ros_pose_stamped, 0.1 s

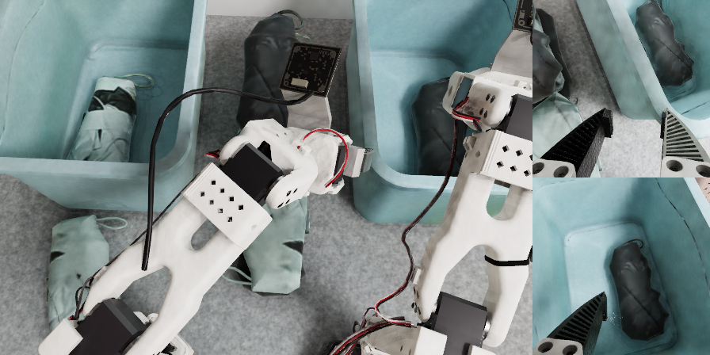R 247 -214 201, 64 -22 -74, -28 -96 4, 84. L 196 -78 180, 49 -47 -73, -39 -87 30, 36. Camera 1 -2 563, 40 -1 -92, 0 -100 1
right_pose: {position: {x: 0.2467, y: -0.2144, z: 0.2011}, orientation: {x: 0.923, y: -0.126, z: 0.356, w: 0.070}}
right_gripper: {position: 0.0838}
left_pose: {position: {x: 0.1965, y: -0.0783, z: 0.1799}, orientation: {x: 0.920, y: -0.141, z: 0.300, w: 0.209}}
left_gripper: {position: 0.0359}

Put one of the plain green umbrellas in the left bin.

right_pose: {position: {x: 0.2344, y: -0.2072, z: 0.2207}, orientation: {x: 0.900, y: -0.168, z: 0.398, w: 0.059}}
right_gripper: {position: 0.0844}
left_pose: {position: {x: 0.1874, y: -0.0461, z: 0.1750}, orientation: {x: 0.961, y: -0.120, z: 0.209, w: 0.139}}
left_gripper: {position: 0.0771}
